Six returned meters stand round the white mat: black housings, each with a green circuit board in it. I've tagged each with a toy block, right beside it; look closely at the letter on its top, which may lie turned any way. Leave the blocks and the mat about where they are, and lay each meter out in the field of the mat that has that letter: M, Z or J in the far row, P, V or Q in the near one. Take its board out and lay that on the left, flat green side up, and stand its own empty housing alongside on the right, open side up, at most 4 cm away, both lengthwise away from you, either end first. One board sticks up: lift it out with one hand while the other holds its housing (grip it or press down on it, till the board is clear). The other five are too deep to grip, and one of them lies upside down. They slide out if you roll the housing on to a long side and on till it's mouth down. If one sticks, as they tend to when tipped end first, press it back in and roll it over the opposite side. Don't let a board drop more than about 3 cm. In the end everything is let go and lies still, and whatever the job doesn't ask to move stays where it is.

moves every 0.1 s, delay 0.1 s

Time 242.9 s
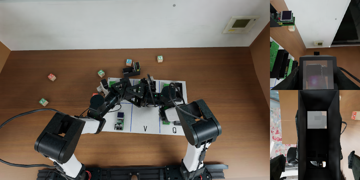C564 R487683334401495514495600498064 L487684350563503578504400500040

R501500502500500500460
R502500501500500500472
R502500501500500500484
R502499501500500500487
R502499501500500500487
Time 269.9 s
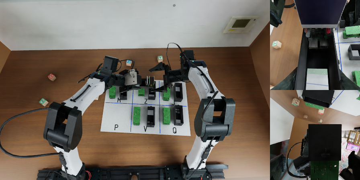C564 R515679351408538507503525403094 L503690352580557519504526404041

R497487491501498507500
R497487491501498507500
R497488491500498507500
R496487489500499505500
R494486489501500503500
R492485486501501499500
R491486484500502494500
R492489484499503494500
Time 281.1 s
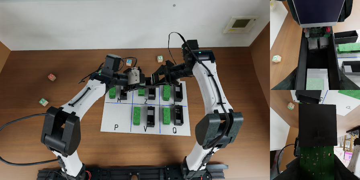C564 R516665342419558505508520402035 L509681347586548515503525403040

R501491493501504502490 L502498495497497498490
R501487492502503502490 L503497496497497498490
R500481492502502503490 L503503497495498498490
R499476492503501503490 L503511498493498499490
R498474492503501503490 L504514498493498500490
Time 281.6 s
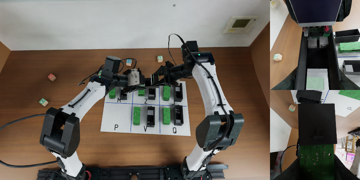C564 R516665342420559507506520402035 L509681347587547517504526404040

R497472492504501504490 L504516499493498500490
R497471493504501504490 L503518499493498500490
R497470491504501505490 L503520499492498501490
R497470492504501505490 L503521499492498501490
R496470492504500506490 L502522500492498502490
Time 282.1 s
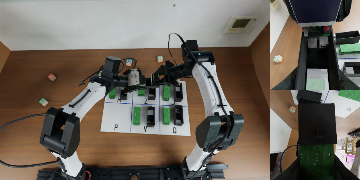C564 R516664342421561508506520402035 L510681347588545517505527404040

R496470492504500506490 L502522500492498502490
R496471492504500506490 L501522500492498503490
R496472492504500507490 L501523500493498503490
R495472493505500507490 L501523501493497503490
R495472493505500507490 L501523501493497503490
R496472491504500507490 L501523501493497503490
R496472492504500507490 L501523501493497503490
R495472492504500507490 L501523501493497503490
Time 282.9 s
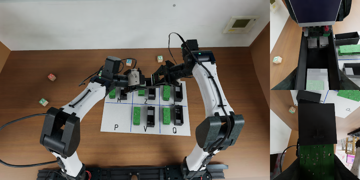C564 R517664342422562508506519402035 L510681347589544516504526404040

R495472492504500507490 L500522501493497504490
R495471491504500508490 L499521501493497504490
R495471491504500508490 L499521501493497504490
R494471491504499508490 L499521501493497504490
R494471491504499508490 L499521501494497504490
R494471492504499508490 L499521501494497504490
R494470492505499508490 L499519502495497504490
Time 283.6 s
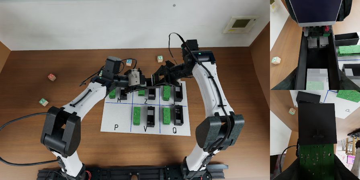C564 R517664342422562507505518402035 L510683347588545515504524403040

R494471492505499508490 L498516501495497503490
R496474493505500507490 L500506500497498501490
R496475493505500506490 L501498499
R497476493505500506490 L502496498
R497478494504500506490 L502495498
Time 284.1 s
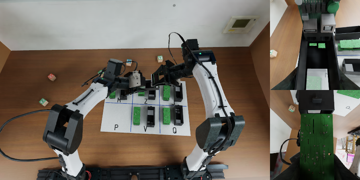C564 R516662341421561508505519402035 L509689348585550517507522403040

R497479494504500506490 L503494497498501497490
R497481495503500506490 L505489496499503496490
R497482495503499505490 L506485495499504495490
R497483496503499505490 L507484495499504494490
R497483495503499505490 L507482496500504493490
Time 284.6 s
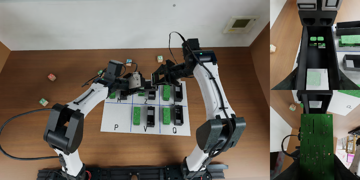C564 R516661341421560509505521402035 L508691348583553518507521402040

R497486495502499505490 L507481496500503493490
R497486495502499505490 L507481496500504493490
R497486494502499505490 L507481496500504493490
R497486494502499505490 L508480496500504493490
R497486494502499505490 L508480496500504493490
R497486494502499505490 L508480496500504493490
R497486494502499505490 L507480496500504493490
R497487495502499505490 L508480496500504493490
R498489496501500505490 L507481496500503493490
R499494497500500503490 L507481496500503493490
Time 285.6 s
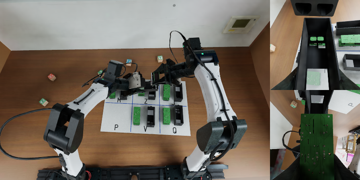C564 R515657340419558510505523403035 L508692348583553518507521403040

R499498499 L507481496500504493490
L507481496500504493490
R500500500500500500490 L500500500500500500490
hold
hold
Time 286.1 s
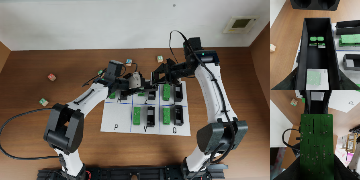C564 R515657340419558510505523403035 L508693348581555519508522403040

L502495497
L503493497499502497490
L503494497499502497490
L501498499500501499490
L500499500500500500490
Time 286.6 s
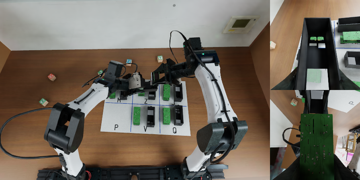C564 R515657340419558510505523403035 L507694349580556520509522403040

hold
L501497499
L503496498
L503496498499502497490
L503495497499502497490
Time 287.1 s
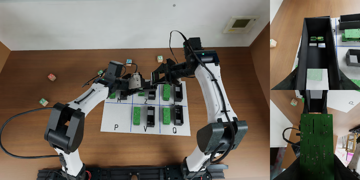C564 R515657340419558510505523403035 L507695349579557521509523403040

L503494497499502497490
L503493497500502497490
L503493497500502497490
L503493497499501497490
L503493498499501497490
L503493498499501497490
L503493497499501497490
L504492497499502497490
L503493497499502497490
L504492498500501496490
L504491498500501496490
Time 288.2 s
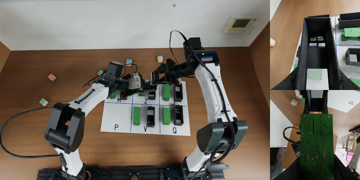C564 R515657340419558510505523403035 L507696349579558520509522403040

L504492498500501496490
L504490499500502496490
L504490499500502496490
L504490499500502496490
L504490499500501496490
L504490499500501496490
L504490499500502496490
L504490499500502496490
L504490499500501496490
L504490499500501496490
L504490499500501496490
L504490499500502496490
L504490499500502496490
L504490499500502496490
L504490499500502496490
L504490499500502496490
L504491500500501497490
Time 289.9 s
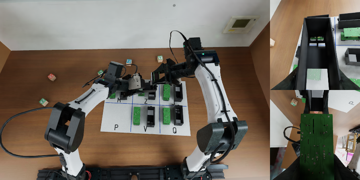C564 R515657340419558510505523403035 L507695348580557519508521403040

L503491501
L502492502
L502493502
L502493502
L501493502
L502493502
L502493502
L502493502
L501493502
L502493502
L501493502
L499494499501497498490
L497495497501493498490
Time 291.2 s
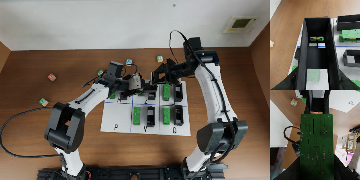C564 R515657340419558510505523403035 L507695348581556519508522403040

L489500486498483497490
L481501477496474497490
L475501471494463496490
L473503469493457495490
L470509468490452494490
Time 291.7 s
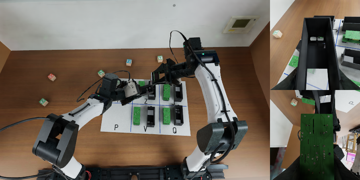C564 R515657340419558510505523403035 L501696339575551542537520410040

L465512471490449494490
L462512474491446493490
L459510476493445493490
L456509478495444493490
L454507478497443493490
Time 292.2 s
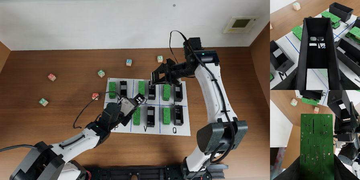C564 R515657340419558510505523403035 L492702323547555569580507441040

L455513482498448494490
L457516486501453494490
L465522493504464495490
L472530496504474497490
L478526499503483500490
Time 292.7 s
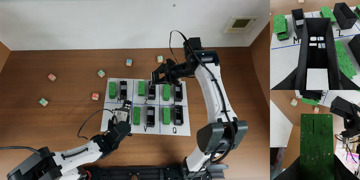C564 R515657340419558510505523403035 L483712317516556581598498482040

L483519499502489502490
L489507499503493502490
L490503499503495502490
L491500498503496503490
L491500498503496503490
